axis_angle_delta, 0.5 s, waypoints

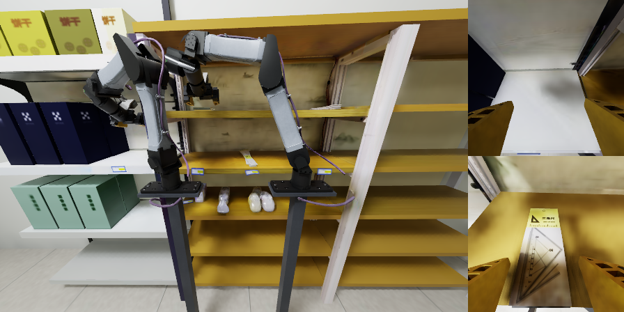R 229 141 304, 84 1 -54, 3 -100 2, 92. L 272 510 209, 83 0 -56, 1 -100 1, 93. Camera -445 -4 264, 95 2 -31, 1 -100 -2

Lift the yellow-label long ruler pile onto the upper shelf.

right position: -4.8 -4.6 3.2; rotation: 0.25 -0.45 0.86 12.0; gripper: 9.3
left position: 0.0 0.0 0.0; gripper: 9.3
